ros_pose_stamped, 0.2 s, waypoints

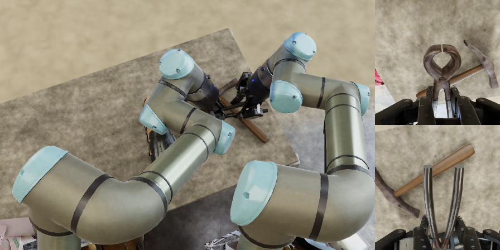R 572 -127 130, -6 42 -90, -99 -14 0, 42. L 566 -82 132, 6 -41 -91, 99 15 0, 28. Camera -120 42 1461, 44 -2 -90, -4 -100 0
right_pose: {position: {x: 0.5724, y: -0.1266, z: 0.1301}, orientation: {x: -0.736, y: 0.641, z: 0.164, w: 0.144}}
right_gripper: {position: 0.0424}
left_pose: {position: {x: 0.5659, y: -0.0817, z: 0.1319}, orientation: {x: 0.638, y: 0.740, z: -0.140, w: 0.163}}
left_gripper: {position: 0.0283}

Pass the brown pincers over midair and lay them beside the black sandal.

right_pose: {position: {x: 0.5725, y: -0.1268, z: 0.1301}, orientation: {x: -0.737, y: 0.640, z: 0.164, w: 0.145}}
right_gripper: {position: 0.0017}
left_pose: {position: {x: 0.5660, y: -0.0819, z: 0.1319}, orientation: {x: 0.638, y: 0.740, z: -0.140, w: 0.162}}
left_gripper: {position: 0.0005}
